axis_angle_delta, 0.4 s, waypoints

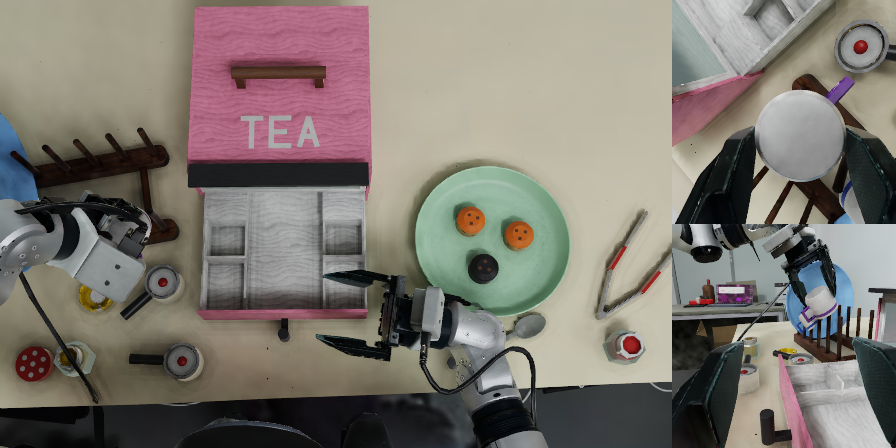R 228 -42 118, 12 96 27, 99 -11 -3, 61. L 301 187 131, 27 -29 -92, -74 55 -39, 45. Camera 93 -53 930, 27 1 -96, 4 -100 0

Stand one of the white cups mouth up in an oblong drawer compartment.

right position: 0.0 0.2 -0.1; rotation: 0.11 0.08 0.99 0.5; gripper: 6.2
left position: -1.8 -5.8 -0.1; rotation: -0.83 0.51 0.24 33.3; gripper: 0.0
